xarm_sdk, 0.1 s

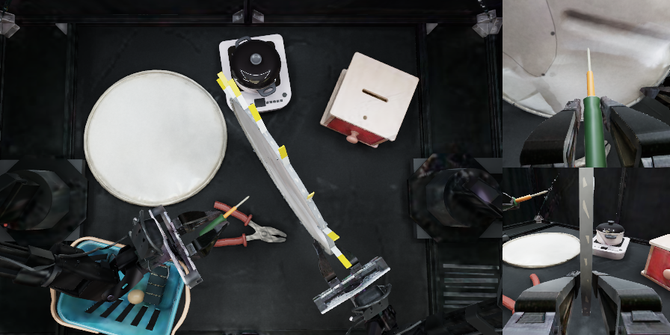R -85 -140 149, 84 52 -15, 53 -85 2, 10. L -41 58 208, 49 -86 -16, -78 -51 37, 15. Camera -2 8 857, 9 -2 -100, -1 -100 1
right.set_servo_cartesian([-85.4, -139.6, 149.3, 172.6, -81.0, 39.5])
right.set_gripper_position(155)
left.set_servo_cartesian([-40.7, 58.0, 207.5, 113.1, -66.5, 8.2])
left.set_gripper_position(226)

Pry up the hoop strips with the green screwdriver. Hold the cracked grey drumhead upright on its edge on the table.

right.set_servo_cartesian([-87.0, -139.7, 151.0, 173.1, -81.1, 39.5])
right.set_gripper_position(0)
left.set_servo_cartesian([-14.0, 76.0, 188.0, 121.0, -68.3, 1.0])
left.set_gripper_position(0)
